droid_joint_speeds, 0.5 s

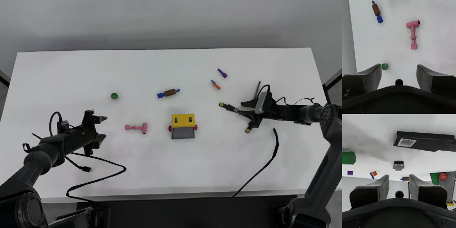R joints -25 143 -67 -96 -60 24, 414 -237 39, 34 80 -50, -92 40 1, 32. L joints 14 83 -28 -75 27 4, 296 286 170, 55 -32 -78, -79 11 -60, 58. Camera 20 38 954, 38 2 -93, -1 -100 -2

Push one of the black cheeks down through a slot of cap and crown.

[0.11, 0.17, -0.09, 0.15, 0.04, -0.09, 0.67, 0.00, 0.00, 0.00, 0.00, 0.00, 0.00, 0.41]
